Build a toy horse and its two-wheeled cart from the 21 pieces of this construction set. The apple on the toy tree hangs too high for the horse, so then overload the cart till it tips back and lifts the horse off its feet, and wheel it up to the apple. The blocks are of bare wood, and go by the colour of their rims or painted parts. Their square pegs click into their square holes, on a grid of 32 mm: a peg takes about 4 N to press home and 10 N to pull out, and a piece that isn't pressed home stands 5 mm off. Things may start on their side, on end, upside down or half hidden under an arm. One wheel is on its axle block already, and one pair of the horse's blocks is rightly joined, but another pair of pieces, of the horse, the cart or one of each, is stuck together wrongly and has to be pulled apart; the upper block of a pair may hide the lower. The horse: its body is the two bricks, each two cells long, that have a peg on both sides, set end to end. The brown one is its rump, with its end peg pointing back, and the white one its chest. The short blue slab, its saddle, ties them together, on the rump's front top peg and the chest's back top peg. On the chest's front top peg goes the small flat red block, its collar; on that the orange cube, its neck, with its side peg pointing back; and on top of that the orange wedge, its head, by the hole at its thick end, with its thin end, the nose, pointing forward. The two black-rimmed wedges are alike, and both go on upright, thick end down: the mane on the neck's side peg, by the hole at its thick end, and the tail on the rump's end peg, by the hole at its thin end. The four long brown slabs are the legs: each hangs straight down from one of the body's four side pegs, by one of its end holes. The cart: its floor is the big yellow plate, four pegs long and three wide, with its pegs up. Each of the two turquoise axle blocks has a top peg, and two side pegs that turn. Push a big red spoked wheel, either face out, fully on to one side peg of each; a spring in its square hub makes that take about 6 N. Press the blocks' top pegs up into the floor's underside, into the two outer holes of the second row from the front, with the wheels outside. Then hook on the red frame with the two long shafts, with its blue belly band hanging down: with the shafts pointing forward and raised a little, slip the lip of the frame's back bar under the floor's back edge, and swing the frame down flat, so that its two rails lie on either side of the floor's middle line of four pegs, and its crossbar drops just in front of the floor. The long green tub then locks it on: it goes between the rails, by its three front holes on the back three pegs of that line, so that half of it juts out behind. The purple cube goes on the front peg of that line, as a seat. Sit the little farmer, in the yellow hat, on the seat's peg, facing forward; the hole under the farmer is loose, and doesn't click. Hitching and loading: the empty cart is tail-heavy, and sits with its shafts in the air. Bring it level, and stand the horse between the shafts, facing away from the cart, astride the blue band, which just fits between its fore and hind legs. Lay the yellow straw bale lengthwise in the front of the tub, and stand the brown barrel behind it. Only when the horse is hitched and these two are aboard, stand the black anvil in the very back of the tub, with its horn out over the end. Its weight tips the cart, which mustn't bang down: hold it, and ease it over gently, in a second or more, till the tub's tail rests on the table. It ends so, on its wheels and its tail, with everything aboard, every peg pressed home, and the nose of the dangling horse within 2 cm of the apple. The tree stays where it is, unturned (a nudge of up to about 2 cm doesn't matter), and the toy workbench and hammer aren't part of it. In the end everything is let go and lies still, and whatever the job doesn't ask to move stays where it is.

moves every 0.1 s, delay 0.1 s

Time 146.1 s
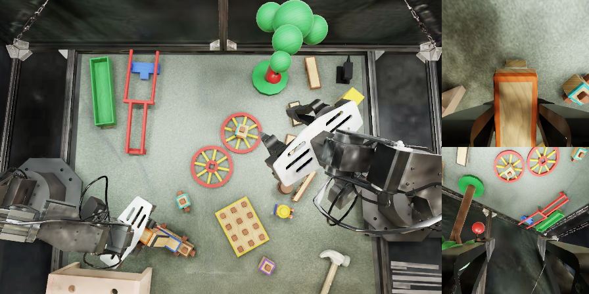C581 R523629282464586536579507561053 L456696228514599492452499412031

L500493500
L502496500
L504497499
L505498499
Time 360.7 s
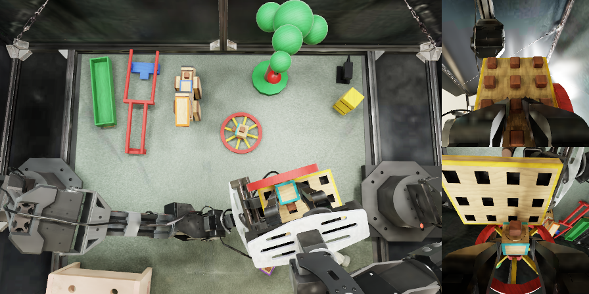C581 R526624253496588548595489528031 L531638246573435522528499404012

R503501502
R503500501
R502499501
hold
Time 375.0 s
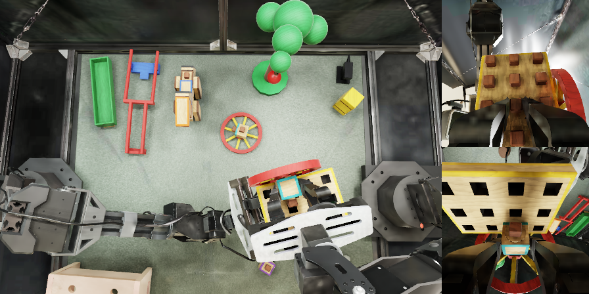C581 R526622255494588547597493525031 L530631246569431522528497404012

R501495499 L507529501500500507490
R501495500 L507529501500500507490
R501495500 L508530500500500507490
R502495500 L508531500500500508490
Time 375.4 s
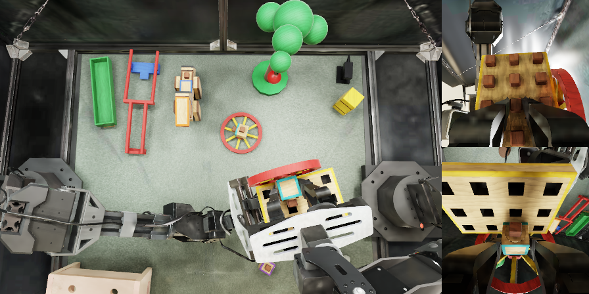C581 R526621255494588547597493525031 L529630246569431522528497404012

R502494500 L508531500500501508490
R502495500 L508533501500500508490
R502495500 L508533500500500508490
R502496500 L508533501500500508490
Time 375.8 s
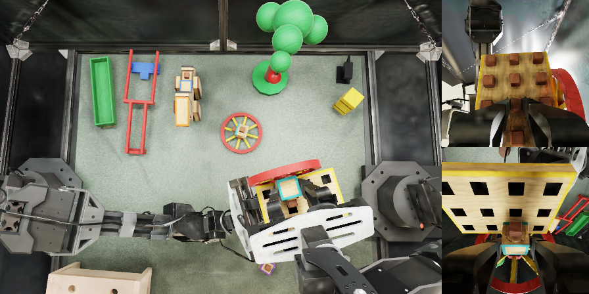C581 R526621255494588547597493525031 L529629246568430522528497404012

R500500500500500500490 L509534501500500509490
R500500500 L509534500500500509490
L509534500500500509490
L508532501500500508490
L508530501500500508490
R500497501 L507526501500500507490
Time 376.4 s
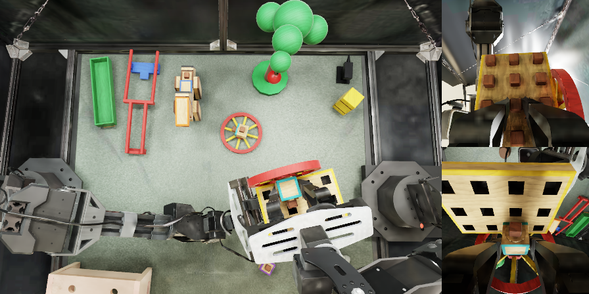C581 R526621254495588547597493525031 L529630246568430522528497404012

R500497502501500501528 L507526501500500507490
R500497501501500501528 L507527501500500507490
R500497501500500501523 L507525501500500507490
R499501498499499499505 L503512501500500503490
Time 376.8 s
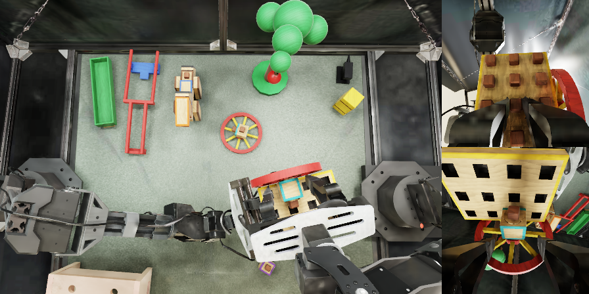C581 R526620255494588548597493524057 L531636246572434522528499404012

R499501498 L502507502
R499501498 L501503502
R499503499 L500502502
R499502499 L500500502
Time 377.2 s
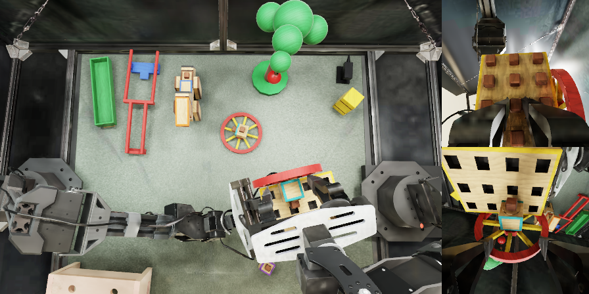C581 R526620255494588547597493525057 L531637246573435522528499404012

R499502500 L500499502
hold
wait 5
R501493497
R501487492
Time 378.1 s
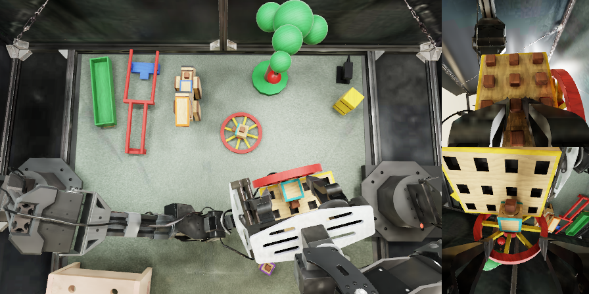C581 R526620255494588547597493525057 L531637246573435522528499404012

R503480489
R504475486
R516472500503500502496
R527471515506501504500
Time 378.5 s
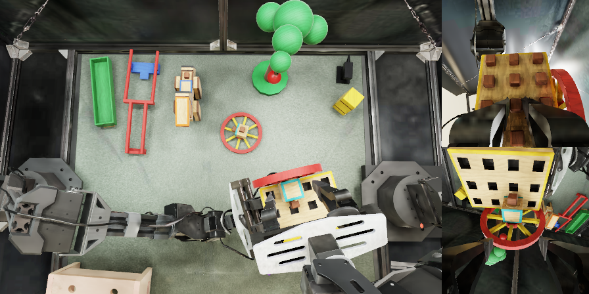C581 R527613253495588547597492524057 L531637246573435522528499404012

R533477531507503505500
R536486539508504504500
R531500546508506505500
R528510550508507507500
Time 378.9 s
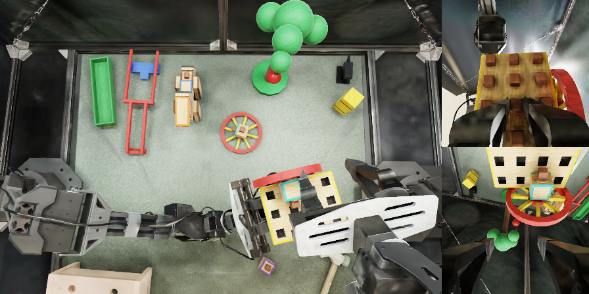C581 R539607264492583555598496520054 L531637246573435522528499404012

R516514548505507518500
R506513547503507528500
R498507542501507536500
R495503539499508539500
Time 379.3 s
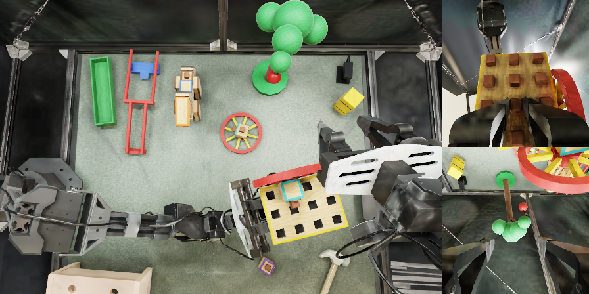C581 R543610279477576560597520511054 L531637246573435522528499404012

R506511544499512533500
R518521551499516526500
R527533550499518515500
R529540544498518509500
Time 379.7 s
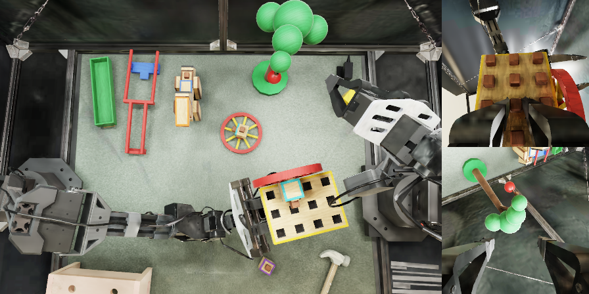C581 R548615298460563567581558494054 L531638246573435522528499404012

R526546535496518507500
R521548530494518509500
R508550522491517517500
R496553515488517524500
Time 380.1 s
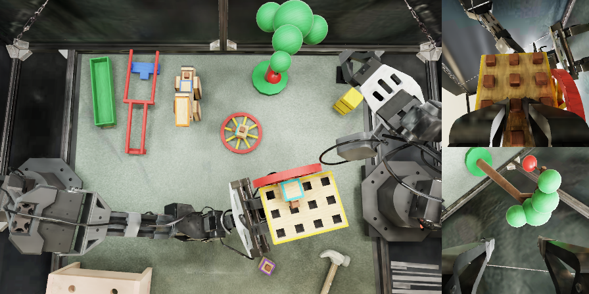C581 R556629309468563571568567472054 L531638246573435522528499404012

R484553506484515529500
R479553500481515531500
R475552495479514531500
R474550491477513531500
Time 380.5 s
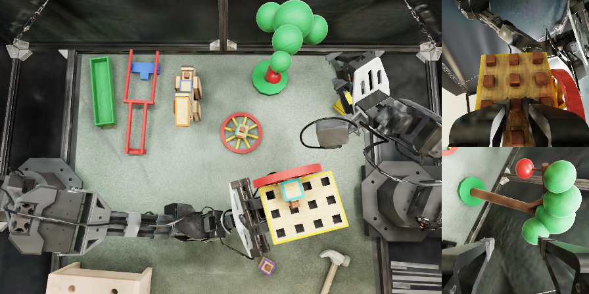C581 R550645310456561566530579446054 L531638246573435522528499404012

R473549488475512531500
R472547485474512530500
R472545482474510528500
R471542480474507525500
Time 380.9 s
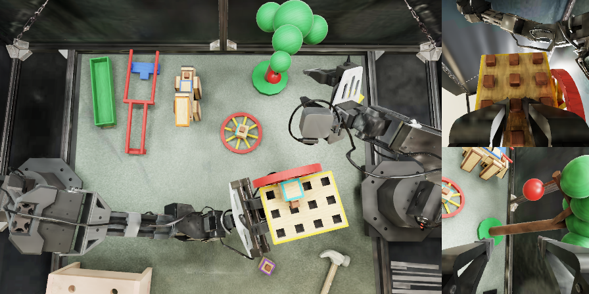C581 R539659305442559556492563423054 L531638246573435522528499404012

R470539477475504523500
R469538476475503521500
R466537475476500519500
R463536475478498518500
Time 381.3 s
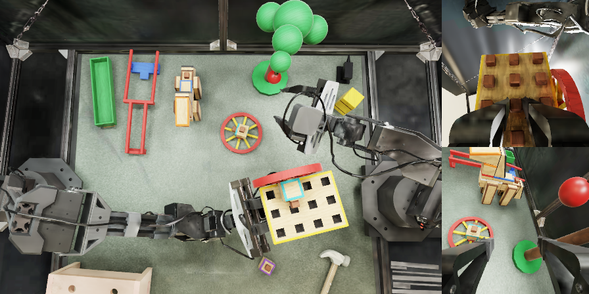C581 R528671299428556541475535410054 L531638246573435522528499404012

R463540478479498516500
R463544481480498515500
R470546486483500512500
R477543492486502509500
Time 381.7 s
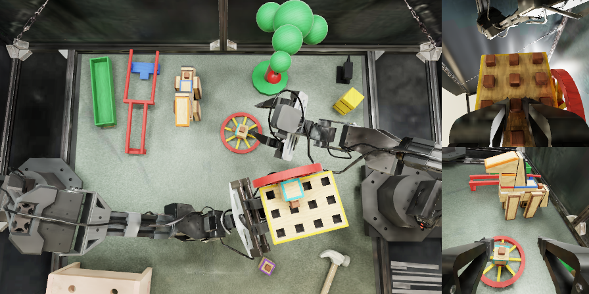C581 R515685294418549528472509404054 L531637246573435522528499404012

R487536496491502506500
R492531498495501504500
R496518498498500502500
R498507498
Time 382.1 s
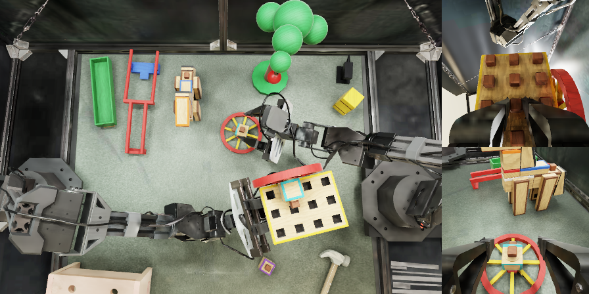C581 R511696294416548526471500404054 L531637246573435522528499404012

R499501498
hold
R499498499
R499498498
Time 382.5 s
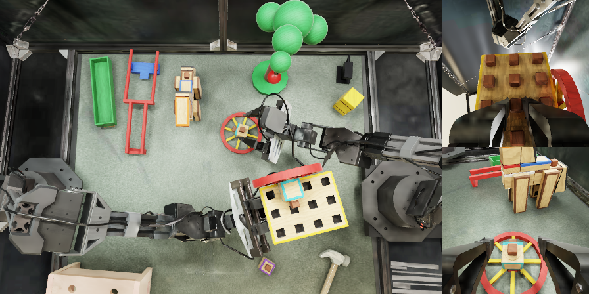C581 R511697294416548526471500404054 L531637246573435522528499404012

hold
hold
hold
hold
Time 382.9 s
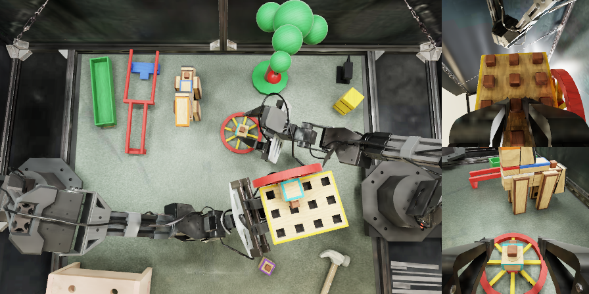C581 R511696294416547526470500405054 L531637246573435522528499404012

R499504498
R500510498
R501515498
R501517498
R501517498
